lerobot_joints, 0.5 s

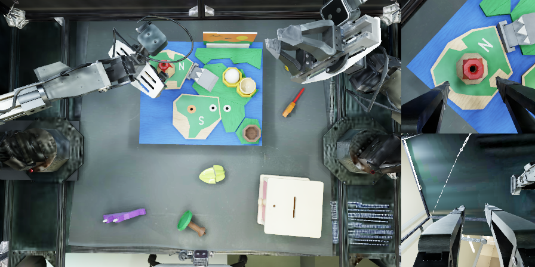R joints -43 -31 38 -47 -41 154, 162 -117 473, 18 92 34, -14 37 -92, 22. L joints 26 -5 24 15 42 -28, 216 117 157, 35 -35 -87, -70 -71 0, 53. Camera 6 -14 861, 5 2 -100, 0 -100 -2
{"right_j1.pos": -43.1, "right_j2.pos": -30.6, "right_j3.pos": 37.6, "right_j4.pos": -46.8, "right_j5.pos": -41.4, "right_j6.pos": 153.6, "right_grip.pos": 37, "left_j1.pos": 26.0, "left_j2.pos": -4.9, "left_j3.pos": 24.4, "left_j4.pos": 15.0, "left_j5.pos": 42.2, "left_j6.pos": -28.0, "left_grip.pos": 91}

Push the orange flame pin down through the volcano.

{"right_j1.pos": -43.1, "right_j2.pos": -30.6, "right_j3.pos": 37.6, "right_j4.pos": -46.8, "right_j5.pos": -41.4, "right_j6.pos": 153.6, "right_grip.pos": 36, "left_j1.pos": 26.0, "left_j2.pos": -5.6, "left_j3.pos": 23.6, "left_j4.pos": 14.7, "left_j5.pos": 42.2, "left_j6.pos": -27.3, "left_grip.pos": 92}
